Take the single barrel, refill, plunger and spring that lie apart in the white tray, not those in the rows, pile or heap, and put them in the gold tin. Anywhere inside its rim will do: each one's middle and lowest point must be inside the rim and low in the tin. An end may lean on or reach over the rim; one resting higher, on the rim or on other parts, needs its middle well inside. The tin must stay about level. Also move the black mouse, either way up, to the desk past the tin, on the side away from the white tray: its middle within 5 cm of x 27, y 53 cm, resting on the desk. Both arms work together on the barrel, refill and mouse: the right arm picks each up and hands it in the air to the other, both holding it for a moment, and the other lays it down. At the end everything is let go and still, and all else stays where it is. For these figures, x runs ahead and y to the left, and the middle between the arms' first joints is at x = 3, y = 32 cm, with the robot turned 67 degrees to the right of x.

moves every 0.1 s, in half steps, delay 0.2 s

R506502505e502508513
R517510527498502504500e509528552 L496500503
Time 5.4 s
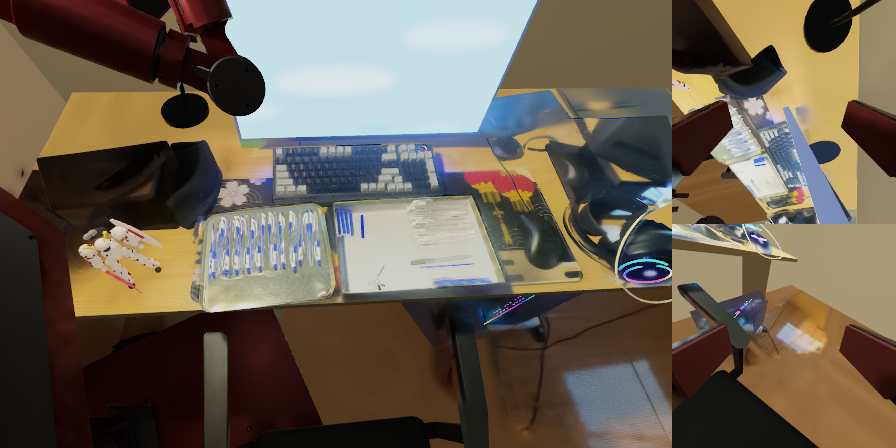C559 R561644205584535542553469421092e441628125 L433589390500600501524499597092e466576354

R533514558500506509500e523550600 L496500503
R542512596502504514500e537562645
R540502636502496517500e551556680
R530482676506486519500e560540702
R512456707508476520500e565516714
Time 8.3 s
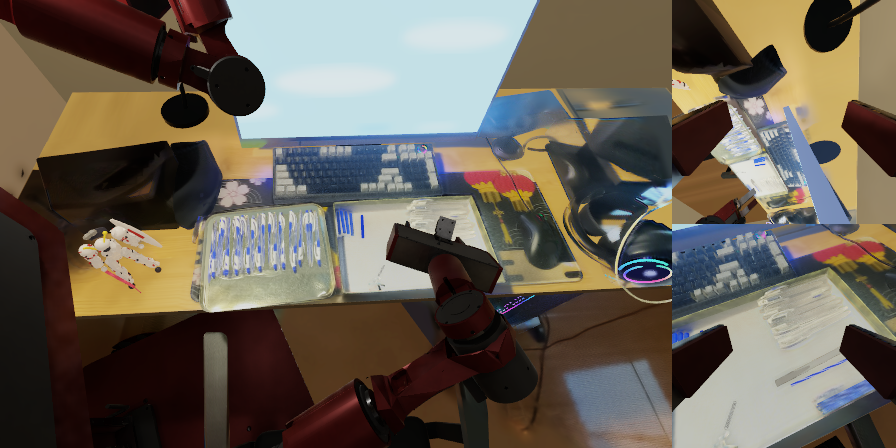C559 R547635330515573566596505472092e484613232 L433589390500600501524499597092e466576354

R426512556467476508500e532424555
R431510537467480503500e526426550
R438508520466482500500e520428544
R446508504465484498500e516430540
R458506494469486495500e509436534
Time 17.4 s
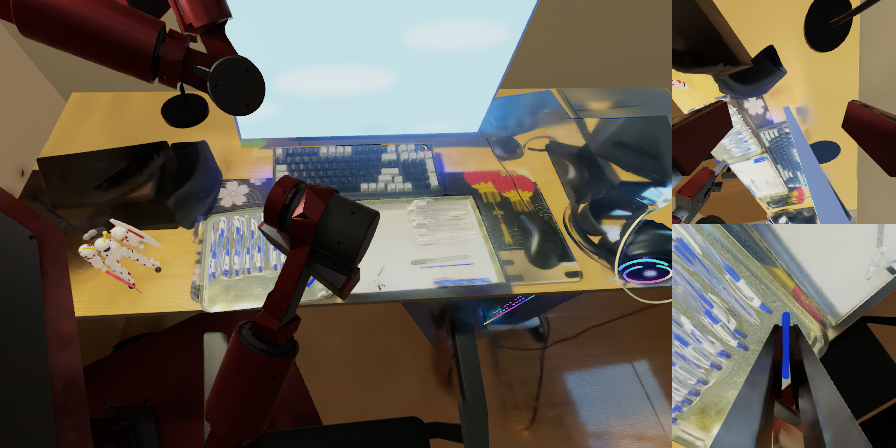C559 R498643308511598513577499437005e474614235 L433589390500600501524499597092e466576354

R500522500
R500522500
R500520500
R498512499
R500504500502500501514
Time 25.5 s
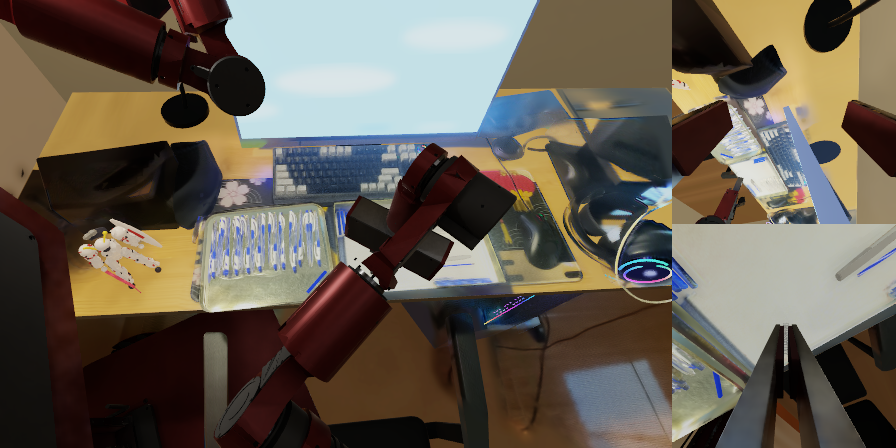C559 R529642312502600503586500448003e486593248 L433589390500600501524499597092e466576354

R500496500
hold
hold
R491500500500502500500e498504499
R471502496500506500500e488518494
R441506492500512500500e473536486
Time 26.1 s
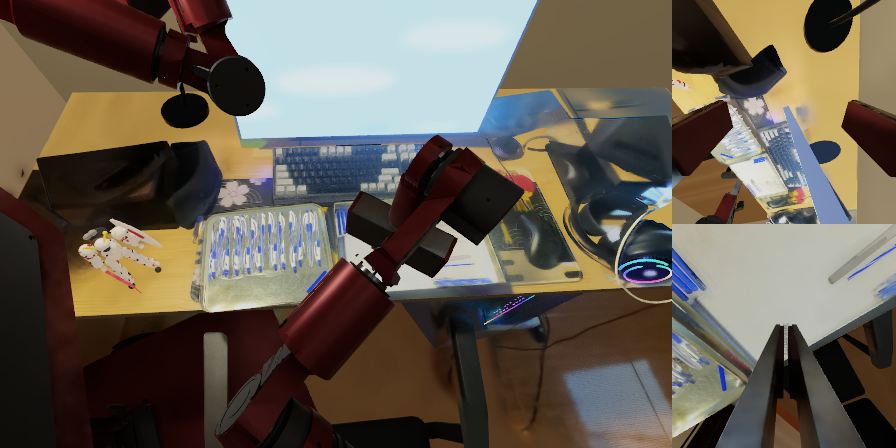C559 R528640312502600503585500448003e485594248 L433589390500600501524499597092e466576354

R412510488501514498500e462548478
R387512487500510500500e454554472
R373512484500506500500e452552471
R373510479e455548470
R390510477499500502500e464538474
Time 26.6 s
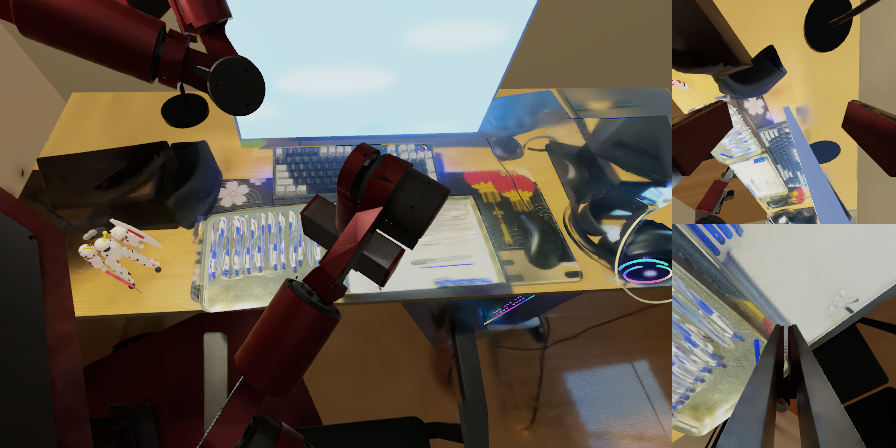C559 R504642309503600503579499439003e477604243 L433589390500600501524499597092e466576354

R434506484e479520484
R474502493e489508494
R494500499
hold
hold
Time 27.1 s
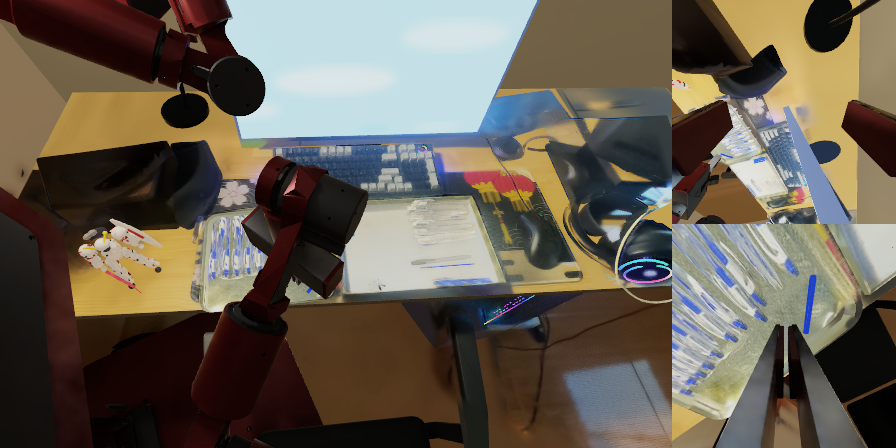C559 R489643306502600503579500439003e471610239 L433589390500600501524499597092e466576354

hold
R500510500
R500518500
R500520500
R500522500
R500522500
R500522500
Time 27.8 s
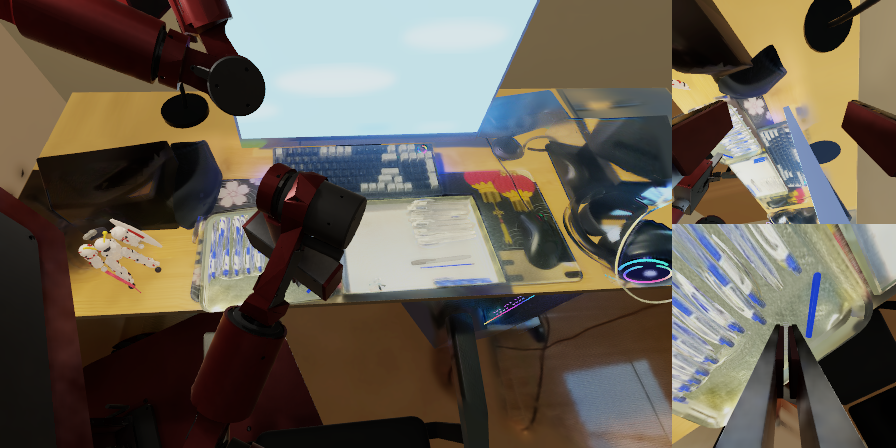C559 R489647306503600503579500439003e470611238 L433589390500600501524499597092e466576354

R500512500
R500504500500500500515
R500500500500500500515
R500500500500500500505
hold
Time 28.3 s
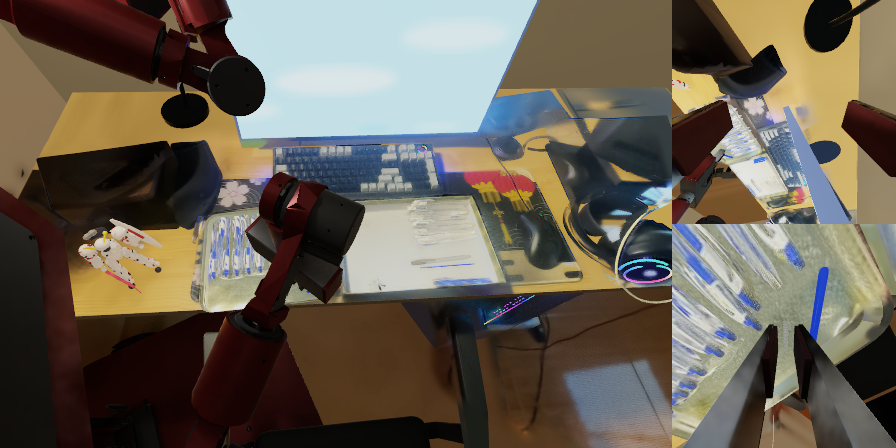C559 R489650306503600503579500439018e470612237 L433589390500600501524499597092e466576354

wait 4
R500490500
R500482500
R500478500500500500505
R500476500500500500505
R500478500500500500508
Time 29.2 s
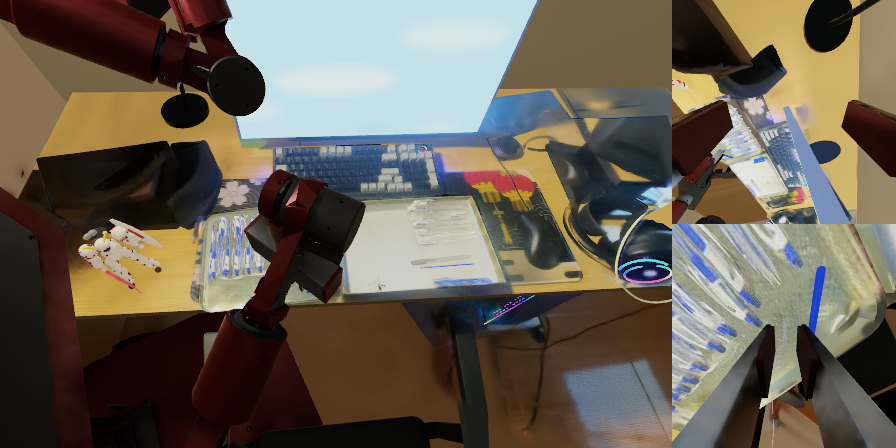C559 R489647306503600502579499439021e470612238 L433589390500600501524499597092e466576354

R499478502500500500507
R499478502500500500509
R500478500500500500507
R500486500
R502496501
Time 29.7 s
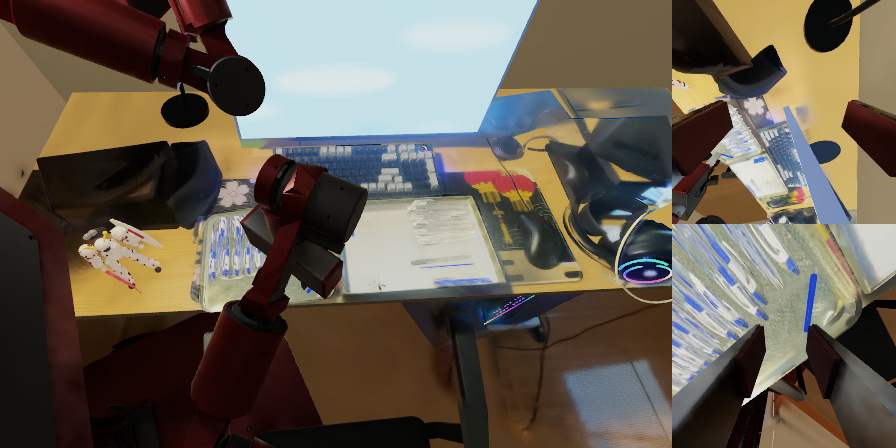C559 R488642306502600502579500439036e471610239 L433589390500600501524499597092e466576354

hold
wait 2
R518500505501508498500e505496503
R566500521503528495500e519484512
R623502532506552489500e534468522
R661502536507566486500e546454528
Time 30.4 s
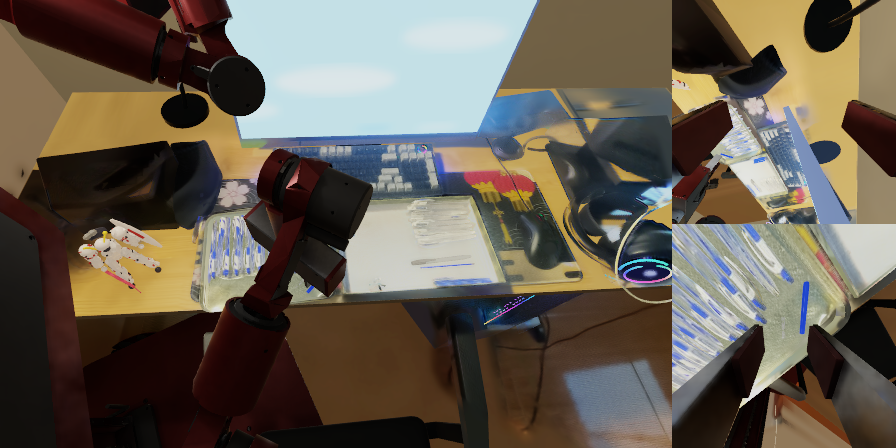C559 R495641308504600503573499432036e474606242 L433589390500600501524499597092e466576354

R675500532508570484500e551444531
R667496526508564484500e551438531
R639492523508552484500e545440526
R603492518506538488500e535450520
R555494511504522493500e521470511
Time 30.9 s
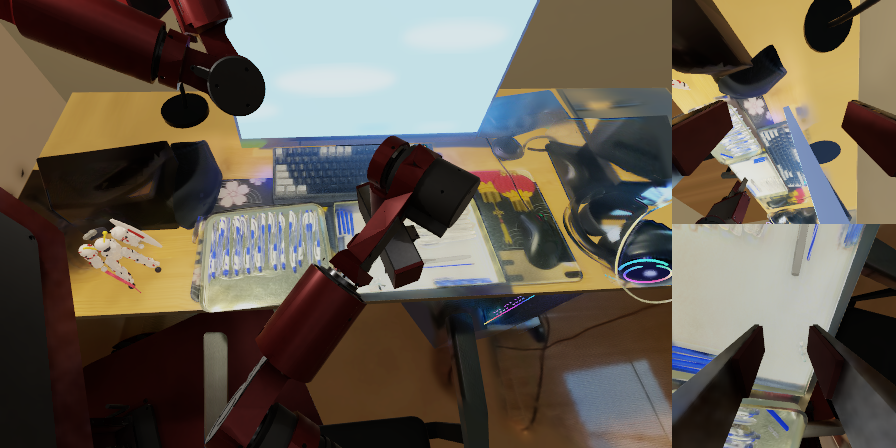C559 R537641316521598503521499402036e484595248 L433589390500600501524499597092e466576354

R520496506502508496500e509488505
R504498500
hold
hold
hold
